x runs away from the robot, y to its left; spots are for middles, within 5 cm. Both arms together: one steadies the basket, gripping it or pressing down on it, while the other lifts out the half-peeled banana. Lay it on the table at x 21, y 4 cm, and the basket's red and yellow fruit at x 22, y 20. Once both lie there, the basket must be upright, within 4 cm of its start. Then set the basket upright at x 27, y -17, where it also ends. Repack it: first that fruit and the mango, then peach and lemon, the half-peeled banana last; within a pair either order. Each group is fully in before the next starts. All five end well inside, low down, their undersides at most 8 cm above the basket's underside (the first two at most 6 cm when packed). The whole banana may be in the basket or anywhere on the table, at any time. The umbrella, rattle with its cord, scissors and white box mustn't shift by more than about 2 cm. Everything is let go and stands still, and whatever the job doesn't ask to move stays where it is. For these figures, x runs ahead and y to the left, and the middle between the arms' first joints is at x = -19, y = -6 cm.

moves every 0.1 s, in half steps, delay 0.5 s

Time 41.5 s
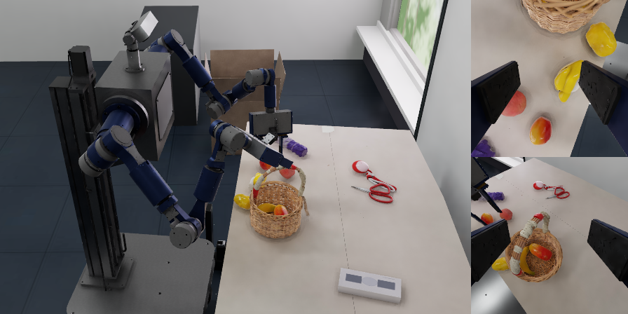C534 R535735604561564547561500421083e468745535 L534781670504595469401499484064e491753732

L497518565500506500505
L496518563
L496518563501504497507
L496518563501506497506
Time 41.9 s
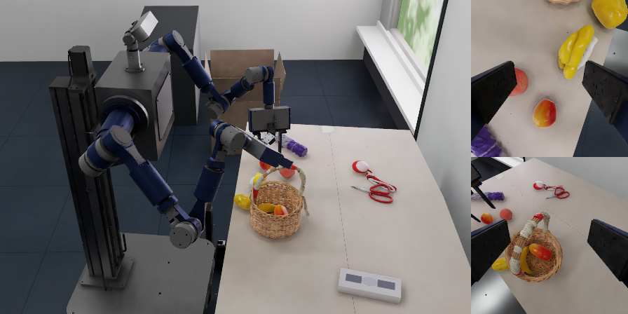C534 R535735604561564547561500421083e468745535 L533785684504595470401500487071e489758742

L498526561500504500505
L497532555500504500500
L498522533
L498528511
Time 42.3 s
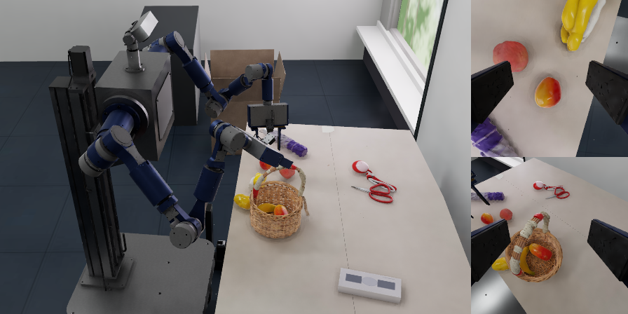C534 R535735604561564547561500421083e468745535 L533789698503595470400501491080e486761752

L501534502
L499534503
L501526502
L499520498
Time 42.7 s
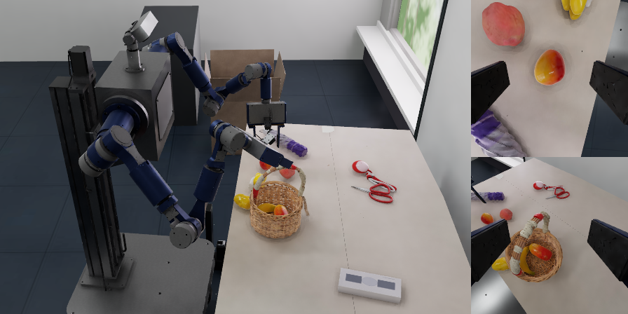C534 R535735604561564547561500421083e468745535 L532794709503595470400501494085e482764760

L500516496
L500514496
L499512496
L499512496
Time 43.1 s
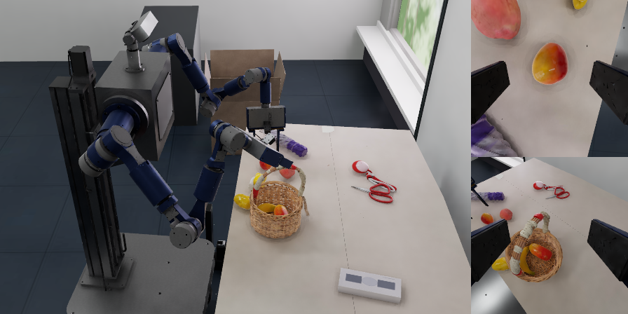C534 R535735604561564547561500421083e468745535 L533800709503595469400501494085e479766761

L500512496
L501512497
L501508497
hold
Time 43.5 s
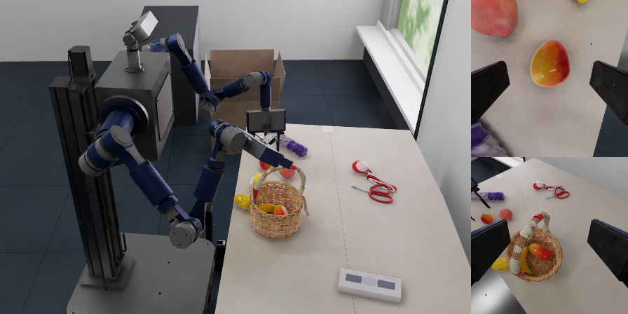C534 R535735604561564547561500421083e468745535 L533803709503595470400501494085e478767761

hold
hold
hold
L499516496500502500494
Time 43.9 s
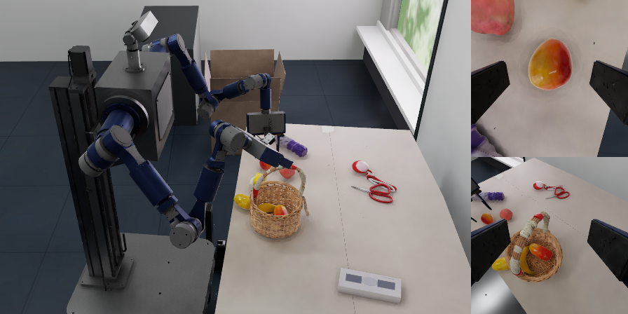C534 R535735604561564547561500421083e468745535 L533805708503595470400501494085e477768761

L498534490500502500494
L498538490500500500491
L498534490500500500492
L498520494500500500460
L499506498500500500460
L500500500500500500460
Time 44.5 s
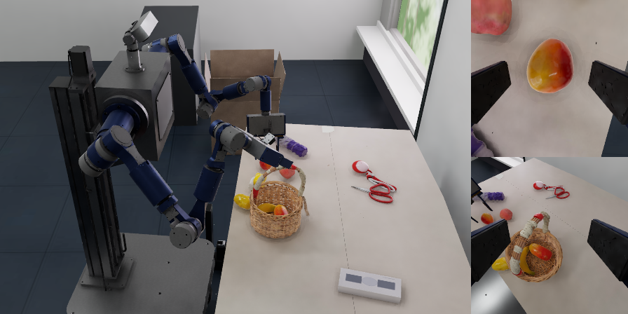C534 R535735604561564547561500421083e468745535 L533809707503595470400501495080e476769761

L500500500500500500460
L500500500500500500460
L500500500500500500460
L501470497
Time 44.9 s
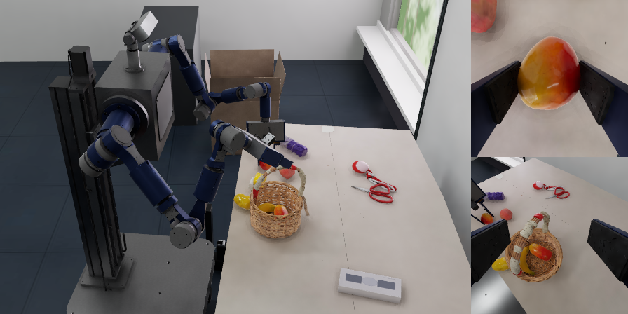C534 R535735604561564547561500421083e468745535 L532813706503595470400501494053e474770761

L500440496
L501422474
L503414456
L503430458
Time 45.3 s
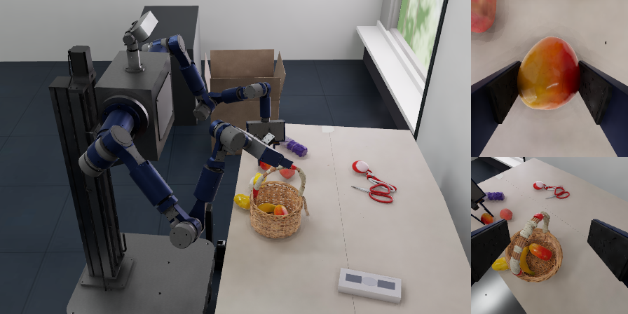C534 R535735604561564547561500421083e468745535 L532813706503595470400501494053e475769760

L503450469
L502474484
L500492496
hold
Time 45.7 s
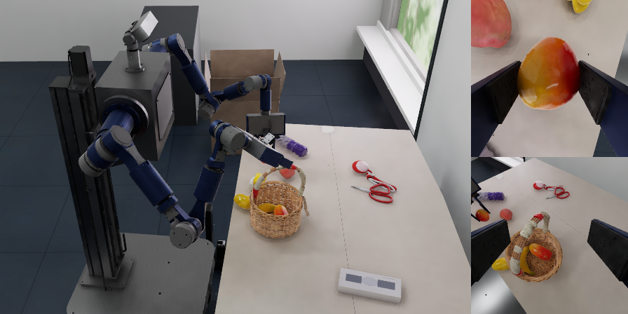C534 R535735604561564547561500421083e468745535 L532799701502595470400500494053e480766757

hold
L501490474500496500490
L502480450499492503490
L502474437499492503490
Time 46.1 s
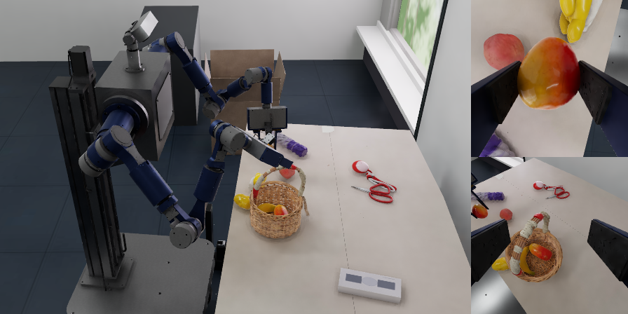C534 R535735604561564547561500421083e468745535 L532793697503595470400501494053e485762751

L501472440500490500490
L500472438500492500490
L502474437499492503490
L502474437499490503490
L501472435500492500490
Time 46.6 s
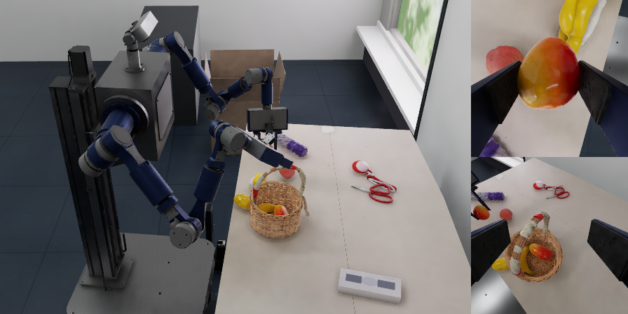C534 R535735604561564547561500421083e468745535 L532790690502595470400499490053e486761747

L502476437500494500490
L504478437499492503490
L505480434
L504482432500496500490
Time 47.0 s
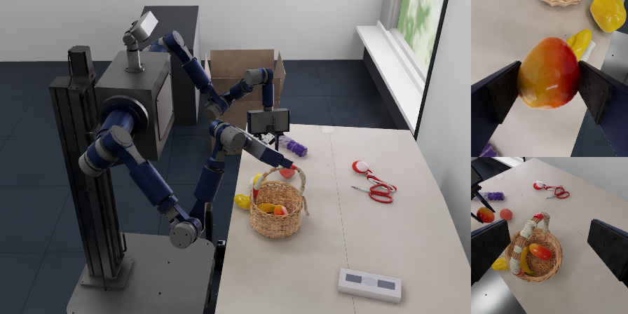C534 R535735604561564547561500421083e468745535 L533784676503595470402498482053e489756735

L504490432498498501490
L503494430
L500502434493506503490
L498508434490510506490
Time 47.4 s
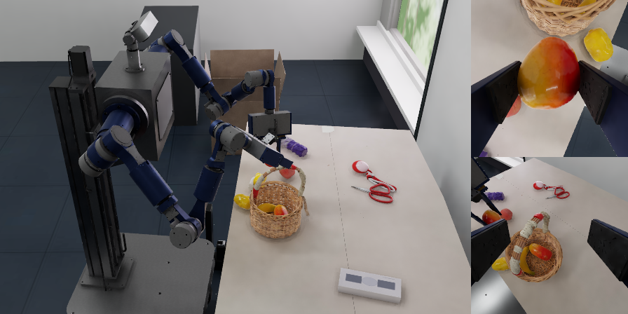C534 R535735604561564547561500421083e468745535 L533780662503595470403496477053e491750725

L494522438488510507490
L491528442488508507490
L488540451492504507490
L485546454495502504490
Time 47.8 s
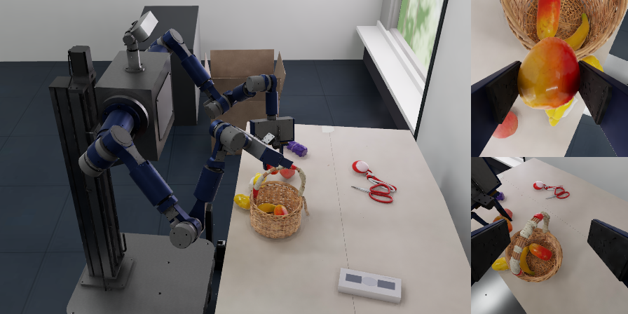C534 R535735604561564547561500421083e468745535 L534779647502594467402495479053e491745717

L482550460
L483550461499502503490
L483552461
L482552460498500501490
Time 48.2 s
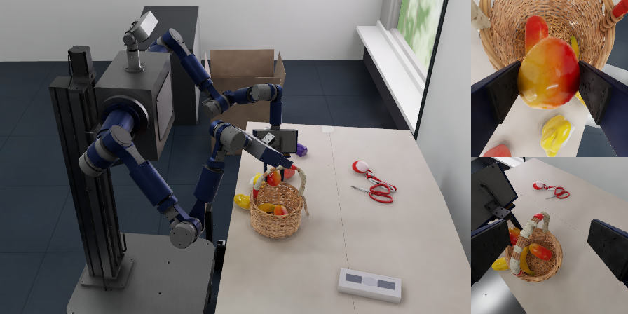C534 R535735604561564547561500421083e468745535 L533784635496592460402489485053e490743712

L484550463499500503490
L485548465
L492536473496496501490
L498530477496494501490
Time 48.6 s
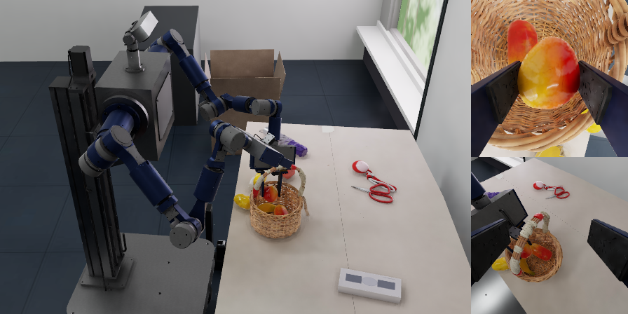C534 R535735604561564547561500421083e468745535 L529796626494591459402487486053e487744708

L500516489499496503514
L499502498500498500511
L501500502500500500505
hold
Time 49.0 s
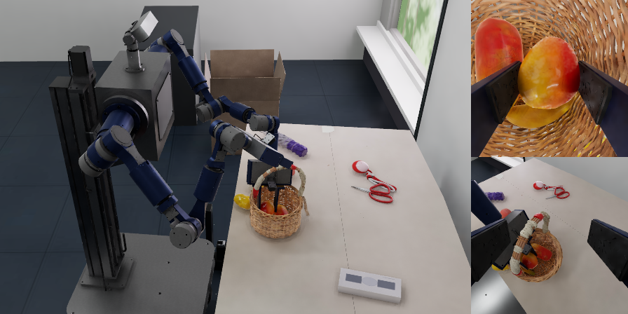C534 R535735604561564547561500421083e468745535 L527805619493590457402485485053e485744705

hold
hold
hold
L499494503497508497500
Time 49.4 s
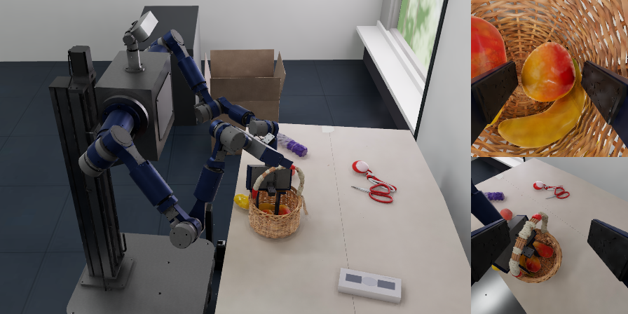C534 R535735604561564547561500421083e468745535 L527807617493590457403485483064e484744704

L500486504496514495500
L508464521500512494500
L517440534502510493500
L525430542505504492500
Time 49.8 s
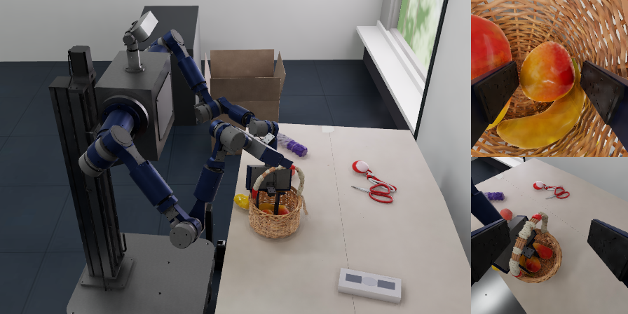C534 R535735604561564547561500421083e468745535 L526808618493590457403484483064e484745705

L527428548509498490500
L525432544508498493500
L524436540507498495500
L519448527
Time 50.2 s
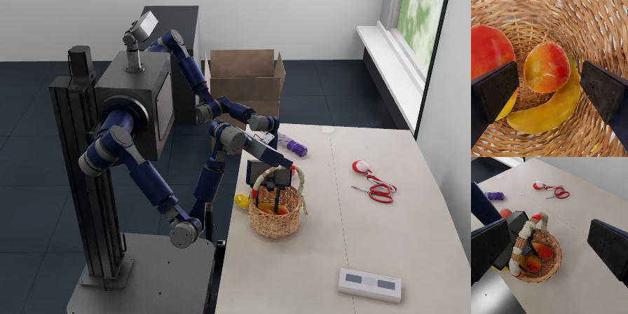C534 R535735604561564547561500421083e468745535 L527800621493590456401488493064e486744707

L513462518
L508480510
L503494503e496502495
Le493506494
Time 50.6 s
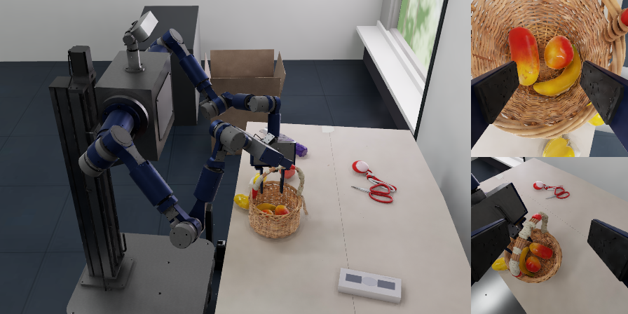C534 R535735604561564547561500421083e468745535 L532786631498592462401494491064e489741709

hold
hold
hold
R486504514493490498500 L497502525501498497500
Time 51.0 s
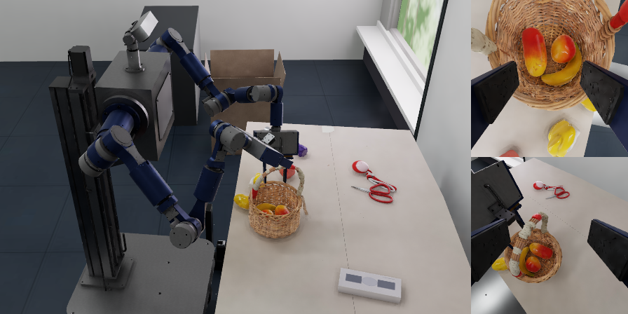C534 R535735604561564547561500421083e468745535 L535781634499593462401495490064e491739710

R474508527489482498500 L494504552504498494500
R465510537484476498500 L495506564507498495500
R457512544480470497500 L496508568505498496500
R453514546479468495500 L502510568505498496500
R455514545479470495500 L505512569
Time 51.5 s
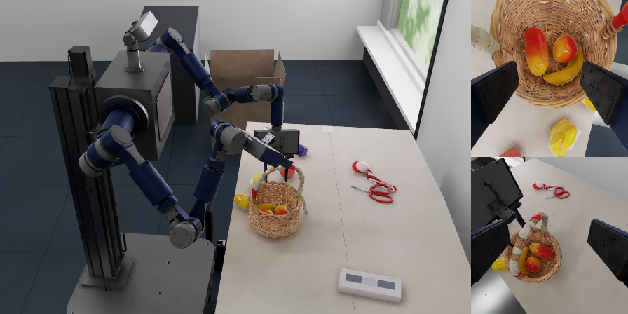C534 R534736604560565547563498423083e468745535 L534780634500592462401496490064e491740711

R459518544480470497500 L510510567504500499500
R464522540480470497500 L516512565
R468530534479470495500 L522512564502502499507
R471534530479470495500 L524514562502502499507
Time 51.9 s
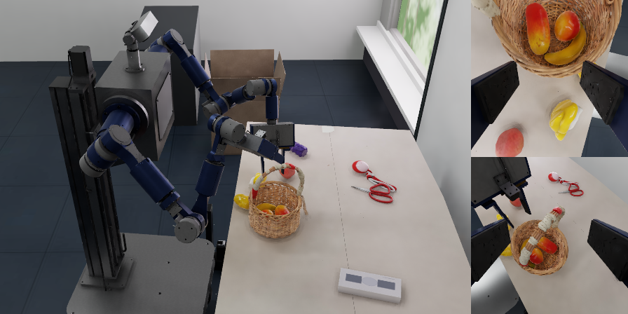C534 R526739613551570549578486438083e471742537 L534781649503594466401500489064e490747718

R475540529480470497500 L527514558502502499506
R477542528480470497500 L529514560
R480544525478470498500 L530514561502502499505
R481546524478470498500 L527512560
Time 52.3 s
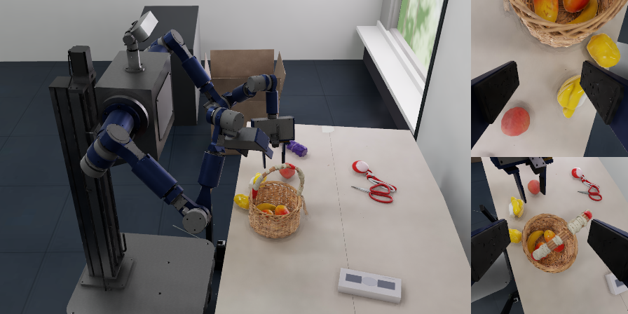C534 R517744621542577548589475461083e473739541 L537784663504595468401501490067e491751727

R483550522480470497500 L527512560501502502505
R486550518481472494500 L528514558
R487552518479472495500 L528518558500502500507
R486552520480470497500 L528522556502502499506
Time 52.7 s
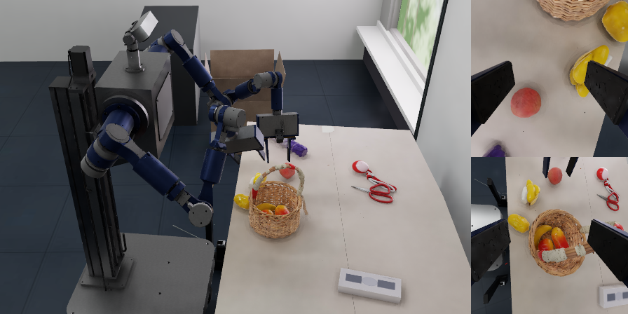C534 R512753627533584543594469487083e475739544 L542787675504595469400501492076e492752735

R486552520480470497500 L522538536
R487554518480470497500e508490521 L517552517
R488556520480470497500e509490522 L509552501
R488556520477470496500 L501550491
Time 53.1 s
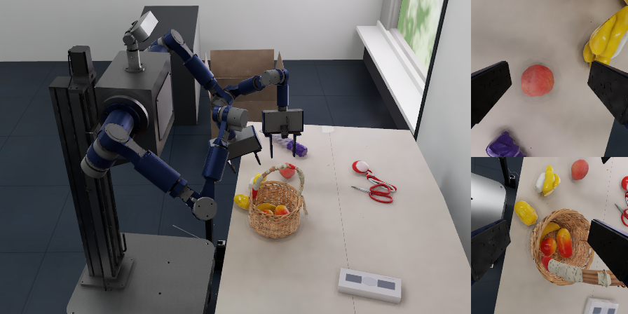C534 R509764631527589536593466514083e476738548 L548790688502595469400501494084e493753742

R488558520479472495500 L499528492
R492558518481474496500 L499506498
R496562517487480499500
R498562518489484500500
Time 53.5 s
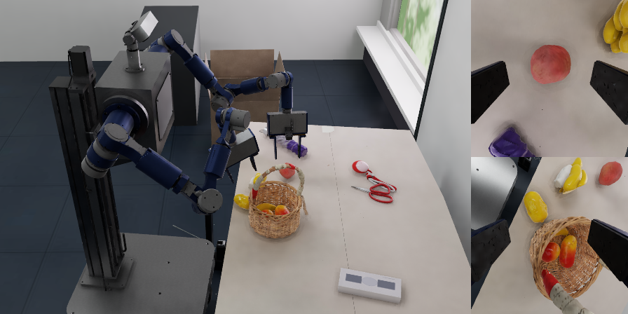C534 R506776635522594527586468540083e477738553 L553799693503595470400501494086e493753746

R499538509493492498500
R503528507
R507536508
R504536505
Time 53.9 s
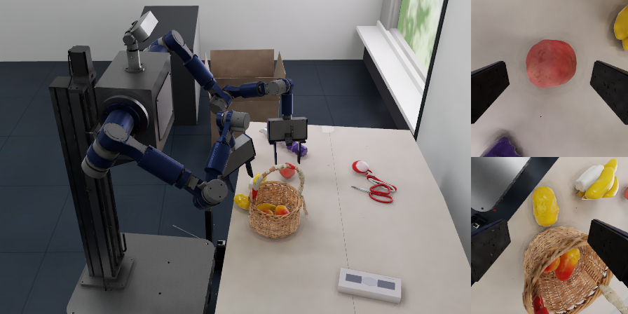C534 R505789638520596518575473560083e478738558 L552803692503595470400501493086e492755746

R504526505500498500500
R504520505
R503516503
R503516501
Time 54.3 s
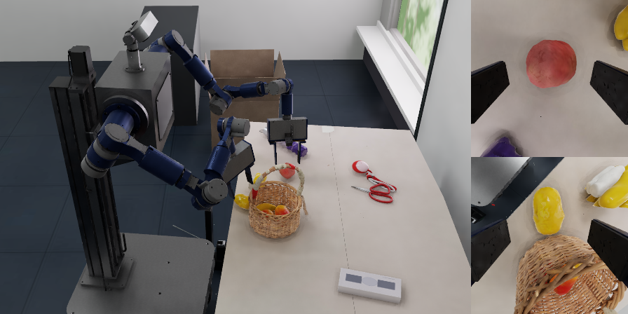C534 R506797640520597516573474563083e477740561 L552803692503595470400501493086e492755746

R501512502
R501510502
R503508503
R501510504
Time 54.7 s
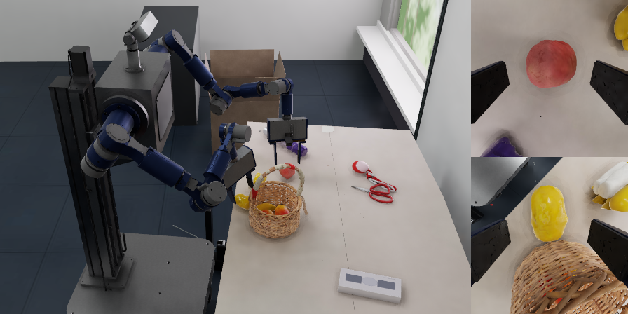C534 R506802641520597516573474564083e475743561 L552803692503595470400501493086e492755746

R501510502
R500506500
hold
hold
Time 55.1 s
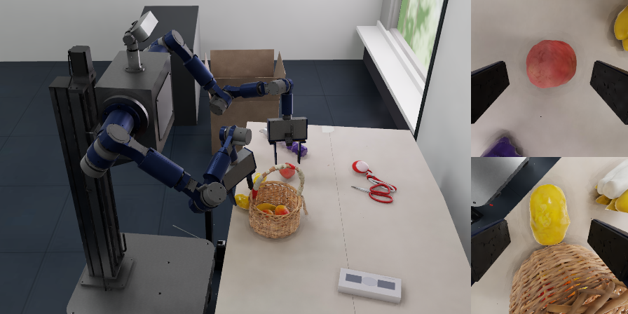C534 R507804641520597516573474564083e475744561 L552803692503595470400501493086e492755746

hold
hold
R502518506498494507491 L500518494
R502538512498488516491 L499538487
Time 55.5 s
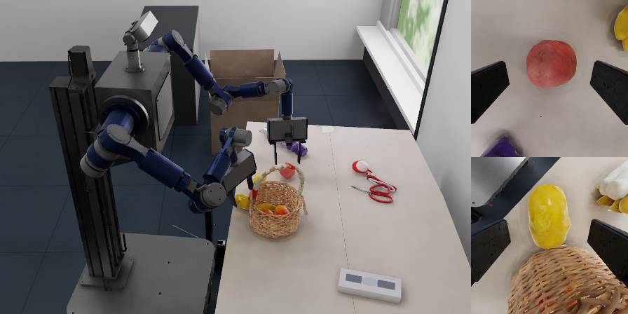C534 R507805642520597516573474564083e475744562 L552803692503595470400501493086e492755746

R500538511498490516492 L498540488
R499532509499490513494 L498536488
R498518507500494506460 L499520492500502500460
R499504503501500502460 L499506498500502500460
R500500500500500500460 L500500500500500500460
R502500499500500500460 L500500500500500500460
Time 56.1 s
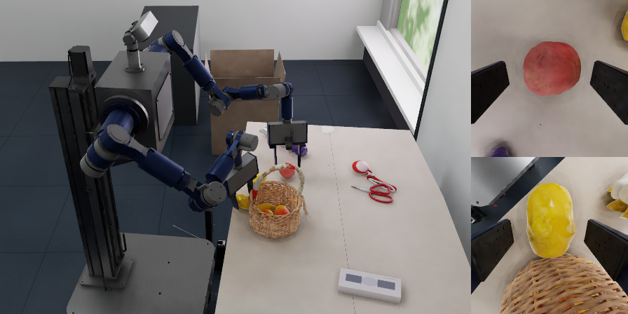C534 R507812643511598515570481569073e475744564 L553808690503595470400501494086e491756746

R500500500500500500460 L500500500500500500460
R500500500500500500460 L500500500500500500460
R500500500500500500460 L498500501500500500460
hold
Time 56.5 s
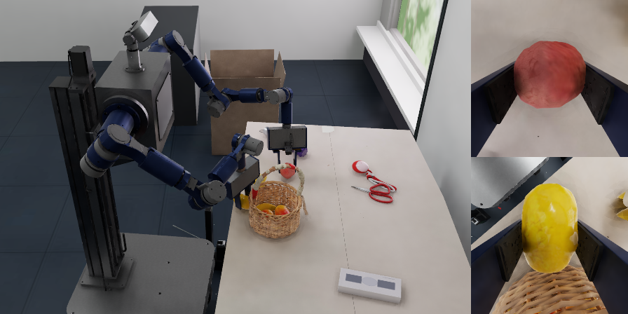C534 R507814644508598515569483571045e474745566 L552811689503595470400501494049e490757745

R493480505 L499470498
R486458509 L500440496
R477440502 L495424476
R472428494 L488416457
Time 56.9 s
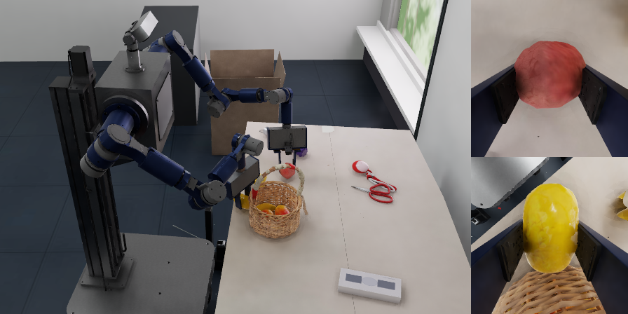C534 R507814644508598515569483571044e475744566 L552811689503595470400501494048e490757745

R472426489 L489430459
R475432484 L493450471
R485460489 L496476484
R493482494 L498492494
